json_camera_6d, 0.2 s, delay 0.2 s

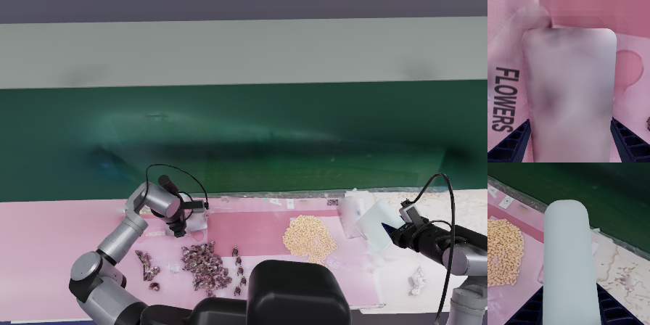R 465 186 1051, -34 -23 91, 84 -50 19, 42. L -225 225 1234, 17 41 90, 20 87 -44, 76. Camera 1234, 1 -45 -89
{"right": {"position": [0.465, 0.186, 1.051], "rotation": [-0.414, -0.834, -0.365, 0.845, -0.501, 0.188], "gripper": 0.042}, "left": {"position": [-0.225, 0.225, 1.234], "rotation": [0.964, -0.257, -0.064, 0.204, 0.874, -0.441], "gripper": 0.076}}

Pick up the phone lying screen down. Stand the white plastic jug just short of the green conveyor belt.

{"right": {"position": [0.360, 0.155, 1.032], "rotation": [-0.554, -0.731, -0.398, 0.698, -0.669, 0.257], "gripper": 0.020}, "left": {"position": [-0.197, 0.212, 1.177], "rotation": [0.922, -0.378, -0.085, 0.298, 0.832, -0.469], "gripper": 0.055}}
